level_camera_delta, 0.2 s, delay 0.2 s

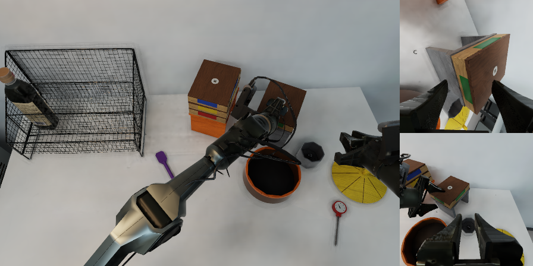R 339 545 305, -13 53 84, 99 -1 15, 21. L 204 659 425, 46 68 57, 43 -74 52, 69. Camera 792, 0 87 50, 100 0 0

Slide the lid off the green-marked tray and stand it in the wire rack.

R500500500500500500499 L499529499497500504501
